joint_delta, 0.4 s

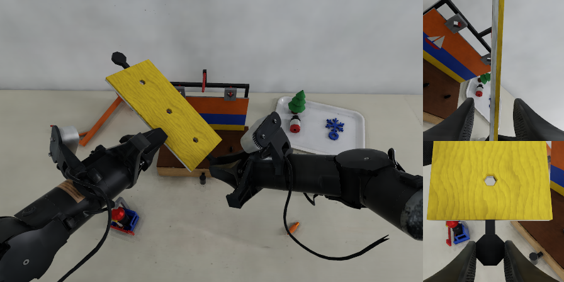R joints 19 93 -53 87 43 -97, 330 -27 214, 31 82 -48, 83 -48 -27, 24. L joints -38 73 -37 -23 -17 -40, 334 87 278, 84 -48 -27, -4 -54 84, 35. Camera 91 -20 628, 58 2 -81, 4 -100 0

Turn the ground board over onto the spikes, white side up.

R500500500500500500477 L509540472531484471501
